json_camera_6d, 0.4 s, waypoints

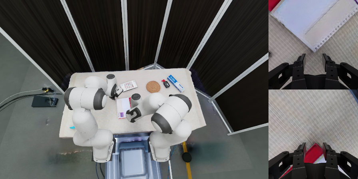R 13 240 1251, 0 57 82, -59 66 -46, 36. L -189 80 1335, 1 57 82, -59 67 -46, 36. Camera 1260, 1 -47 -88
{"right": {"position": [0.013, 0.240, 1.251], "rotation": [0.806, 0.488, -0.335, -0.591, 0.664, -0.458], "gripper": 0.036}, "left": {"position": [-0.189, 0.080, 1.335], "rotation": [0.808, 0.481, -0.340, -0.589, 0.667, -0.457], "gripper": 0.036}}

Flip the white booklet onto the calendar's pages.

{"right": {"position": [0.027, 0.151, 1.229], "rotation": [0.888, 0.409, -0.210, -0.458, 0.747, -0.481], "gripper": 0.000}, "left": {"position": [-0.190, 0.039, 1.287], "rotation": [0.921, 0.326, -0.212, -0.388, 0.797, -0.462], "gripper": 0.000}}
